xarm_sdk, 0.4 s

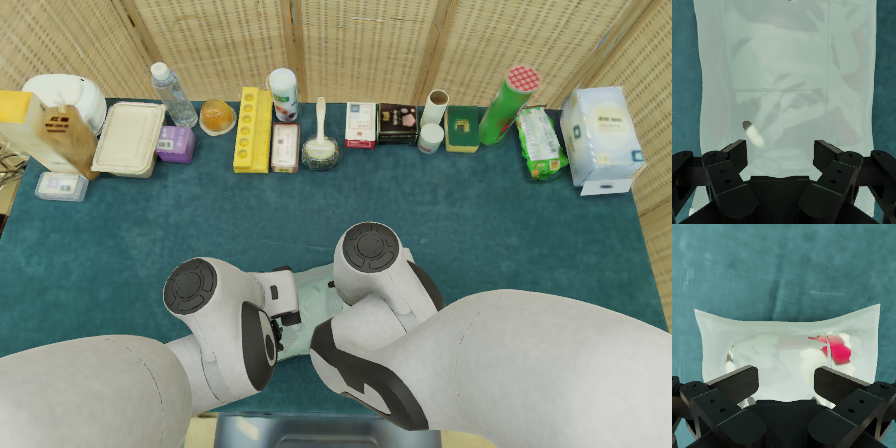R 389 -57 48, 0 0 -100, -97 -23 0, 55. L 355 96 48, 5 -19 -98, -97 -23 -1, 48. Camera 231 -11 852, 36 -1 -93, 2 -100 1
right.set_servo_cartesian([389.3, -56.9, 48.2, -179.9, -0.1, -76.6])
right.set_gripper_position(550)
left.set_servo_cartesian([355.2, 95.8, 47.7, -179.4, -11.2, -76.9])
left.set_gripper_position(484)

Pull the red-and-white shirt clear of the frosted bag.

right.set_servo_cartesian([389.3, -55.9, 42.2, -179.9, -0.1, -76.6])
left.set_servo_cartesian([353.2, 96.0, 45.7, -179.7, -11.2, -77.0])
left.set_gripper_position(487)
